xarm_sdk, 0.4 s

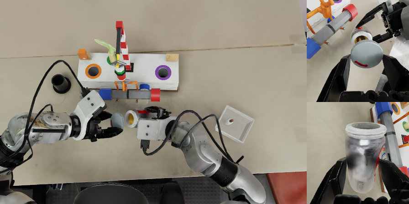R 285 -31 89, 41 64 -65, 89 -13 43, 48. L 257 48 149, 22 -72 -66, -77 -54 34, 50. Camera 79 -54 924, 29 0 -96, 1 -100 0
right.set_servo_cartesian([284.7, -30.6, 89.0, 146.6, -38.5, 103.9])
right.set_gripper_position(477)
left.set_servo_cartesian([256.7, 48.3, 148.7, 152.9, -41.8, -35.8])
left.set_gripper_position(494)

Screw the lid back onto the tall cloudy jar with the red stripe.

right.set_servo_cartesian([284.6, -30.6, 88.8, 146.5, -38.6, 103.9])
right.set_gripper_position(50)
left.set_servo_cartesian([265.9, 35.5, 136.2, 154.6, -40.5, -36.3])
left.set_gripper_position(90)
